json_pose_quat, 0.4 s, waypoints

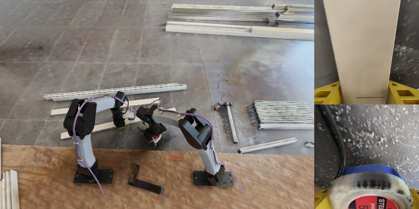R 227 -10 26, -4 -4 -100, 62 -78 1, 70. L 331 221 -3, -1 0 -100, -96 -27 1, 40. Camera -156 -41 910, 57 3 -82, 2 -100 -2
{"right": {"position": [0.227, -0.010, 0.026], "rotation": [0.013, 0.944, 0.329, -0.024], "gripper": 0.070}, "left": {"position": [0.331, 0.221, -0.003], "rotation": [0.002, 0.798, -0.603, -0.006], "gripper": 0.040}}

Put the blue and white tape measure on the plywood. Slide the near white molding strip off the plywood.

{"right": {"position": [0.231, -0.005, 0.058], "rotation": [-0.002, 0.943, 0.333, -0.004], "gripper": 0.029}, "left": {"position": [0.331, 0.221, 0.009], "rotation": [0.001, 0.798, -0.603, -0.004], "gripper": 0.000}}
